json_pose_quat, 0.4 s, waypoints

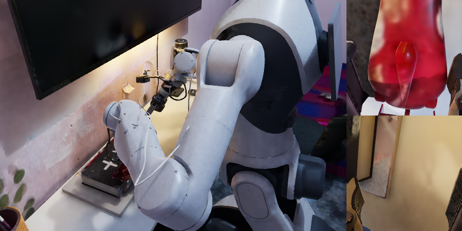R 380 3 144, 40 45 -80, 27 -89 -37, 85. L 287 256 110, 17 -24 -96, -98 -13 -14, 80. Camera -160 763 772, 41 -71 -57, -87 -50 0
{"right": {"position": [0.380, 0.003, 0.144], "rotation": [0.216, -0.944, -0.090, -0.231], "gripper": 0.085}, "left": {"position": [0.287, 0.256, 0.110], "rotation": [0.032, 0.737, -0.659, 0.146], "gripper": 0.080}}

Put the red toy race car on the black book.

{"right": {"rotation": [0.216, -0.944, -0.089, -0.232]}, "left": {"position": [0.339, 0.261, 0.114], "rotation": [0.030, 0.737, -0.659, 0.150], "gripper": 0.038}}
